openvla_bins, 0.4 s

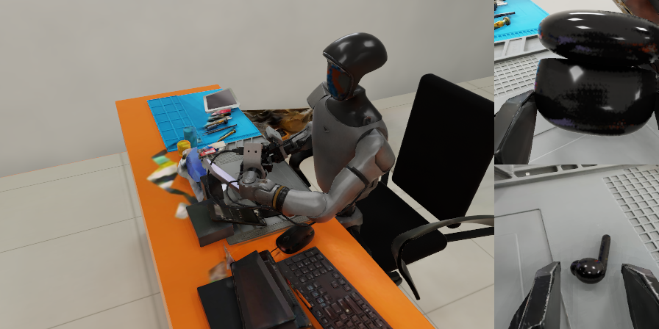R 27 -8 1214, -90 41 17, -12 -58 80, 33. L 35 -17 1122, 17 -45 88, 98 3 -17, 58. Camera 723, 0 -81 -59

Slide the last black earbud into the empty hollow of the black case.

128 128 128 128 129 128 84 128 128 128 128 128 128 151
